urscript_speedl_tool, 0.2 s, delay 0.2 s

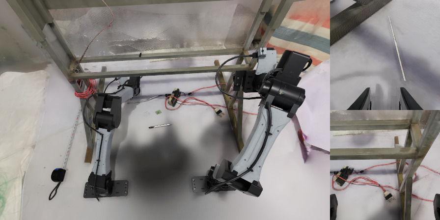R 287 488 436, -3 57 82, 100 0 4, 98. L -288 892 716, -59 56 58, 71 4 70, 29. Camera 927, -1 85 52, 100 2 0

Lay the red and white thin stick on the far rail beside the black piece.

speedl(in_tool([0.000, 0.000, 0.000, 0.00, 0.00, 0.00]), a=5) # right
rq_move(0) # right
speedl(in_tool([-0.004, 0.004, 0.004, 0.00, 0.00, -0.02]), a=5) # left
rq_move(177) # left
